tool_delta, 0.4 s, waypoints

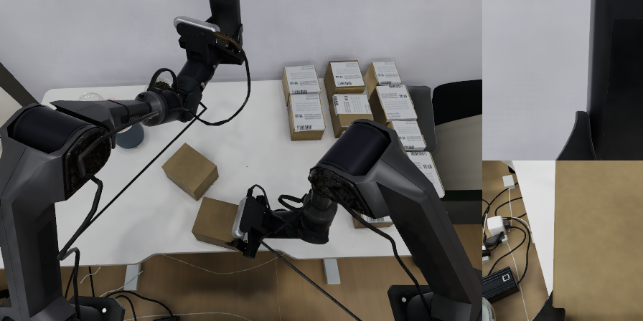R -39 715 207, -75 64 17, 24 2 97, 77. L -47 427 567, 40 -7 91, 91 0 -40, 62. Camera 770, -2 88 48, 100 3 0

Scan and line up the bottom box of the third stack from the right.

R533492474510488493484 L500500500500500500483
